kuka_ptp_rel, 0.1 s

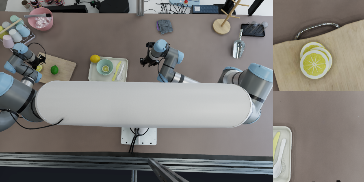R joints 34 -52 102 -88 117 72, 423 -47 174, 0 22 -98, -1 -98 -22, 40. L joints -72 -83 -85 -121 -133 -84, 437 774 80, -1 0 -100, 84 -54 0, 88. Camera -163 19 1561, 27 0 -96, 1 -100 0

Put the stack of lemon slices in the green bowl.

R: GRIP(40.2)
L: PTP_REL {A1 0.08, A2 -0.02, A3 -0.11, A4 0.23, A5 0.19, A6 0.04}
L: GRIP(87.2)
